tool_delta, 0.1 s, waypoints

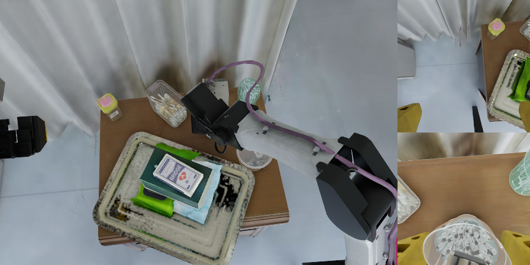R 28 771 388, -4 83 56, 100 0 7, 67. L -347 533 238, -4 87 49, 100 1 7, 94. Camera 847, -2 91 41, 100 2 0

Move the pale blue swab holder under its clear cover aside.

R505543497500500500495
